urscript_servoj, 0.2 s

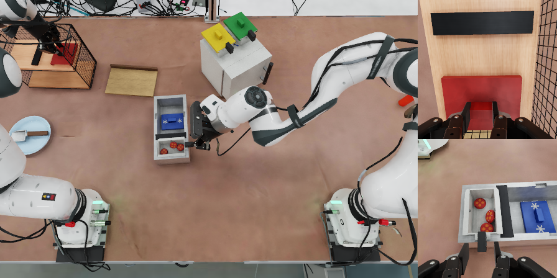R joints -6 52 69 -123 -75 159 18, 237 86 146, -4 55 -83, 100 6 -1, 38. L joints -6 24 22 -100 -18 119 -63, 624 650 189, -1 -13 -99, 100 -6 -1, 32. Camera -90 27 1044, 34 0 -94, 0 -100 0
servoj([-0.1061, 0.9008, 1.1980, -2.1518, -1.3090, 2.7693, 0.3093]) # right
rq_move(146) # right
servoj([-0.1110, 0.4220, 0.3767, -1.7540, -0.3071, 2.0842, -1.1040]) # left
rq_move(163) # left

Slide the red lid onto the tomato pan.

servoj([-0.0064, 0.9327, 1.0861, -2.0977, -1.4195, 2.8386, 0.3861]) # right
rq_move(152) # right
rq_move(254) # left
